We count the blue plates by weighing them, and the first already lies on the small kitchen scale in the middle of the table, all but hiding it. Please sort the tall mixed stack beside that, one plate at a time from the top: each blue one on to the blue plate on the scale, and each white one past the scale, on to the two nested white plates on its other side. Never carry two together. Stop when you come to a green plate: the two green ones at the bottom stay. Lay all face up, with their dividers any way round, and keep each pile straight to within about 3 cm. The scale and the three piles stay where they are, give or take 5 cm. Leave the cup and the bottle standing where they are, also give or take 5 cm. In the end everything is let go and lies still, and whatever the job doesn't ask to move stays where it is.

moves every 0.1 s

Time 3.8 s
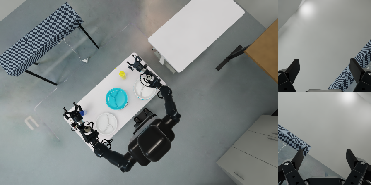C584 R471774361425480563561441554087e562774278 L345757251455474585456424453088e417762152

R505503494500499497500
R510506489501498495500
R522515476502496489493
R531522464503495483493
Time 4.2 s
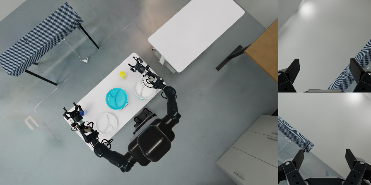C584 R475776356422485560555436555085e570774277 L345757251455474585456424453088e417762152

R539526456504494479488
R541527452504493478491
R542528451504492478488
R542529451504492477492
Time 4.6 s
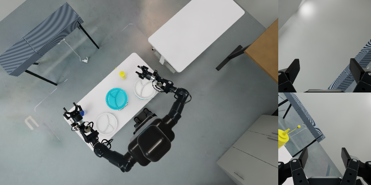C584 R492787335414509551524420554069e598763272 L345757251455474585456424453088e417762152

R542528452504493477489
R542528451504493477492
R543529451504492477488
R543529451504492477492
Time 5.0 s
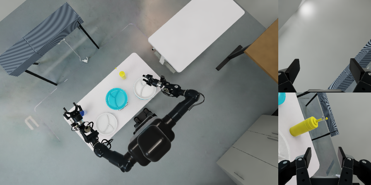C584 R508798316416533544492414550056e610743268 L345757251455474585456424453088e417762152

R543529451504492477488
R542529450503492477492
R542529451503493476488
R542528451503493476492
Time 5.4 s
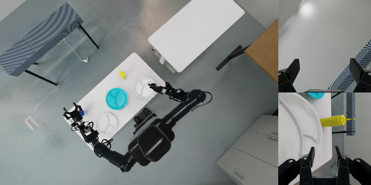C584 R525809296427556538460419542042e610725268 L345757251455474585456424453088e417762152

R539529454503493479489
R536531457503493481493
R527530468501496487494
R519529477500498492500
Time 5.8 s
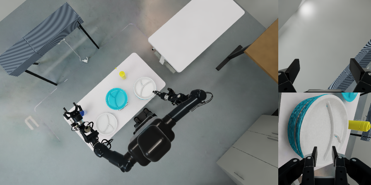C584 R537821281438570535439429534033e609722268 L345757251455474585456424453088e417762152

R510522488500499496500
R505516494
R501507499
R501503500
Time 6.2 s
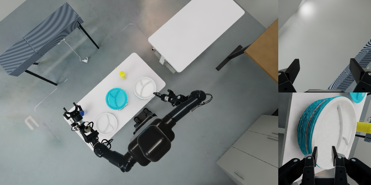C584 R539826279440572534437431535032e611728267 L345757251455474585456424453088e417762152

hold
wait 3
R501501503
R502501505
R502502507
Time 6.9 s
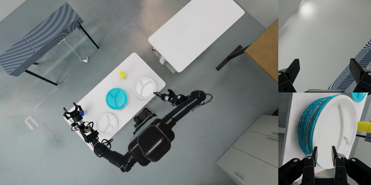C584 R540827280440572534437431535032e612728267 L345757251455474585456424453088e417762152

R501501507
R500500504
hold
R500503501
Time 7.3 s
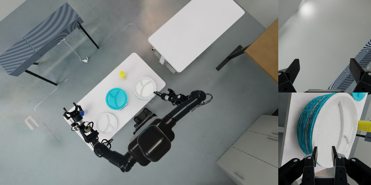C584 R540828281440572535437431534032e612728267 L345757251455474585456424453088e417762152

R500506501
R500505500
R499505500
R500506500
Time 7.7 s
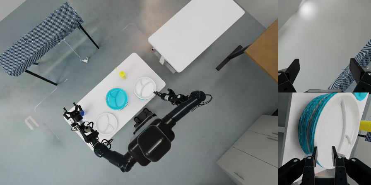C584 R540830281440572535437431534032e612731266 L345757251455474585456424453088e417762152

R500505500
R500506499
R499507500
R499506500
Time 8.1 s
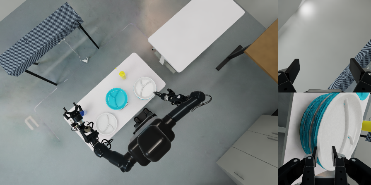C584 R540832281440572535437431534032e613734265 L345757251455474585456424453088e417762152

R499506500
R500507500
R500506500
R500505500
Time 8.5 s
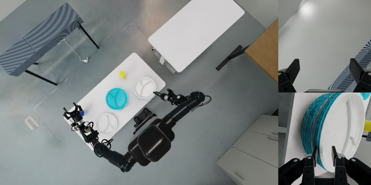C584 R540835282440572535437431534032e614736265 L345757251455474585456424453088e417762152

R499506499
R500506499
R500506500
R500507500
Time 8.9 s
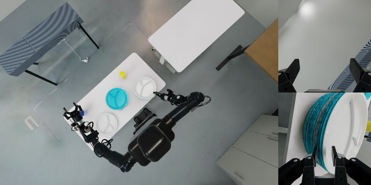C584 R540837281440572535437431534032e614739264 L345757251455474585456424453088e417762152

R499506500
R499506500
R499506500
R500506499
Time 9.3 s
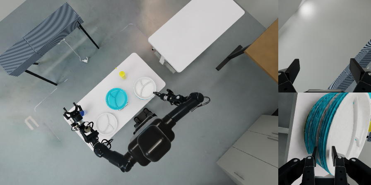C584 R540840281440572535437431534032e615742264 L345757251455474585456424453088e417762152

R500506499
R500507500
R499506500
R499506500
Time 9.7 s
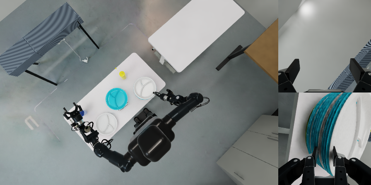C584 R540842282440572535437430534032e615744263 L345757251455474585456424453088e417762152

R500507499
R500500500
R500500500
R500500500
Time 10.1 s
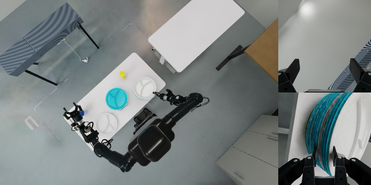C584 R539842282439572535437430534032e615745263 L345757251455474585456424453088e417762152

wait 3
R501501500
R501502500
R503502498
R506501497
R508501496
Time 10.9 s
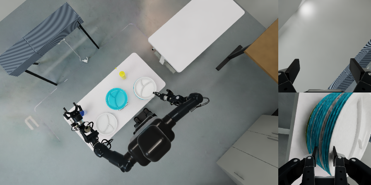C584 R540842281439571535437430534032e615745263 L345757251455474585456424453088e417762152

R509501496
R510502495
R510502495
R510502495
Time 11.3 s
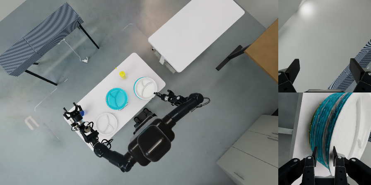C584 R543842280439571535438430534032e615743263 L345757251455474585456424453088e417762152

R510502495
R510501495
R510500494
R510499494
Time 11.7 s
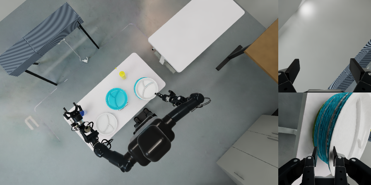C584 R545842279439571535437430534032e616742262 L345757251455474585456424453088e417762152

R509498494
R509498495
R509498495
R507499497
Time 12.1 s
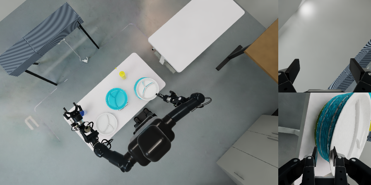C584 R548841277439571535437430534032e616740263 L345757251455474585456424453088e417762152

R505501498
R503501498
R503501498
R503502499
R502502499
R502501499
R502501499
R501497500502500504491
R499494501505500509491
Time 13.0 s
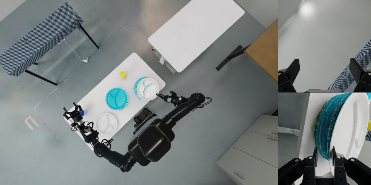C584 R549840277437568536440427532027e616740262 L345757251455474585456424453088e417762152

R498494500505500510484
R498494500504500509488
R497495501503500506479
R496496501503500504485e506506489
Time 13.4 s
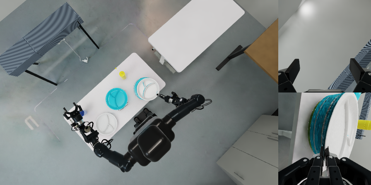C584 R548837277430559540448419528005e617743260 L345757251455474585456424453088e417762152

R497498501502500502494e506504490
hold
hold
hold
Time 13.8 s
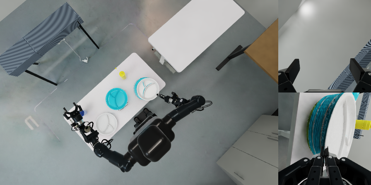C584 R547837277429558541449418528004e619743258 L345757251455474585456424453088e417762152

hold
R499496500500500500507
R500492500
R499493500
R498495501
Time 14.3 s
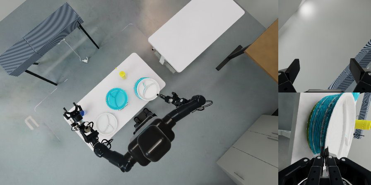C584 R548836277430559540448419528004e618742258 L345757251455474585456424453088e417762152

R497496502
R497497502
R497497502
R497497502
R498497501
R498498501
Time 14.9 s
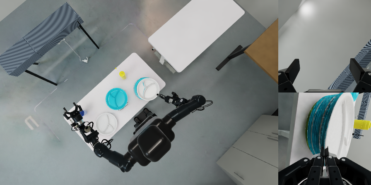C584 R548835277430558540449419528004e618742258 L345757251455474585456424453088e417762152

hold
hold
R500504500500500500490
R500508500
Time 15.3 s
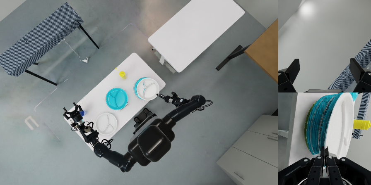C584 R547836278429557541449418527004e618742258 L345757251455474585456424453088e417762152

R501508499500500500514
R503506498499500500509
R504502497499500500508e505500491
R505498497e506498489
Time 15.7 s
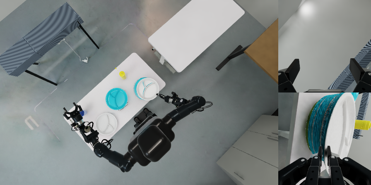C584 R548837278429557541450418527013e619744256 L345757251455474585456424453088e417762152

R505499497
R502500497
R499500498500499500486
R500500499500499500486
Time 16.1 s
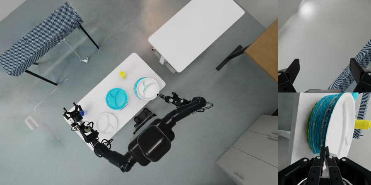C584 R548836277429557541450418527005e620743255 L345757251455474585456424453088e417762152

R500500499500500500494e504501493
Re504501493
R501501498
hold
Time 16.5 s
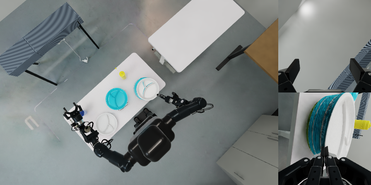C584 R548836277429557541450418528003e621743253 L345757251455474585456424453088e417762152

hold
hold
R501497500500500499507
R501493500
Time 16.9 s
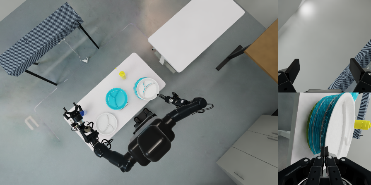C584 R548836277429558541449419528004e621743253 L345757251455474585456424453088e417762152

R500494500
R499497501
R499498501
R499498501
R499498501
R499498501
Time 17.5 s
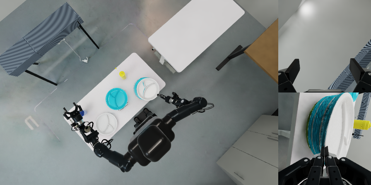C584 R548835277430558540449419528004e621741254 L345757251455474585456424453088e417762152

hold
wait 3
R498495500500500501490 L508505498498502501500
R497489500501499502496 L515510496495503503500
R487482499502498503497 L531525490489506505492
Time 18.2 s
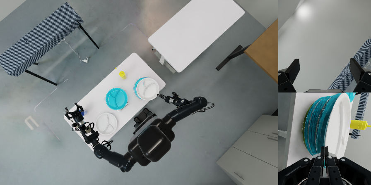C584 R547831277428556541450417526003e620740255 L350759250459476588456420458087e417763147

R478477498502497504497e500492500 L544535486486509507492
R462483496501494503497e502505497 L553543482483511509488
R453493494500492501497 L555545481482511510492
R444495495500491502497 L556544481481511510489
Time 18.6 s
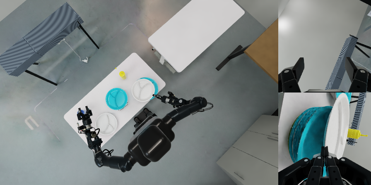C584 R535827275425556536449417522003e620741255 L369772245474491596462409481075e418764132

R440495495501491503497 L556543481481511509492
R439495495501491503497 L557542481482512509489
R438495495500492503497 L557543481482512509492
R438495495501491503497 L557543481482512509489
